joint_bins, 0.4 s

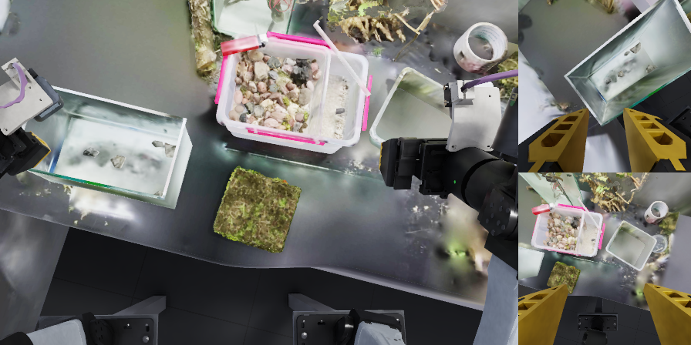R joints -12 76 98 -83 -6 -11, 272 -270 313, 49 1 -87, 2 -100 0, 93. L joints 17 91 96 -82 16 65, 316 279 234, 28 -20 -94, -75 -66 -9, 41. Camera 134 -9 863, 20 -6 -98, -1 -100 6

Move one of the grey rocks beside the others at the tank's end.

128 128 128 128 128 128 255 122 143 130 131 122 184 109
